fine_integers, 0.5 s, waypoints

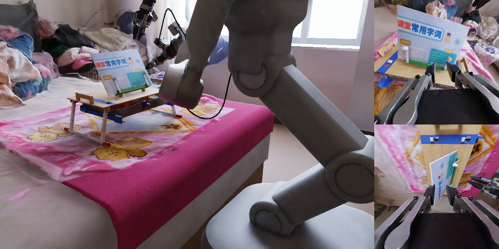R 611 -9 392, 10 40 -91, -99 -3 -13, 30. L 481 44 276, 87 1 -49, 17 -95 28, 27. Camera -461 948 466, 59 -73 -33, -78 -63 0
61124,-903,39207,-20063,18917,2850,3041,48126,4378,27648,25486,4344,14961,2683

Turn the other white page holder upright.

61115,-899,39206,-20074,18919,2861,3082,47625,4863,27923,25466,4368,14921,2812
